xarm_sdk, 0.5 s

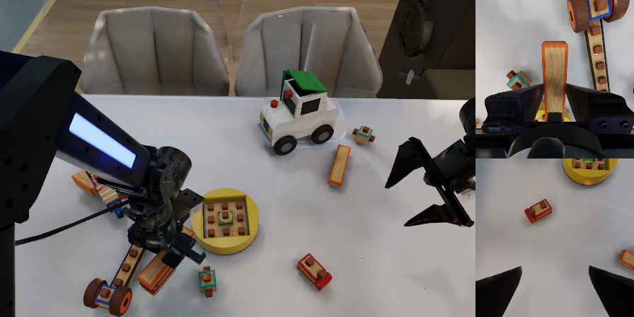R 313 -294 175, -1 50 -87, 100 3 0, 77. L 302 126 87, -1 1 -100, 64 77 0, 31. Camera 5 27 702, 64 -7 -76, -11 -99 0
right.set_servo_cartesian([313.0, -294.2, 175.2, 179.8, -30.0, 91.6])
right.set_gripper_position(778)
left.set_servo_cartesian([301.8, 126.4, 87.3, 179.7, -0.8, 140.4])
left.set_gripper_position(317)

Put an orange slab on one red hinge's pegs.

right.set_servo_cartesian([313.1, -294.1, 175.3, 179.7, -30.0, 91.5])
right.set_gripper_position(790)
left.set_servo_cartesian([286.8, 116.6, 91.9, 179.9, -0.8, 117.7])
left.set_gripper_position(0)
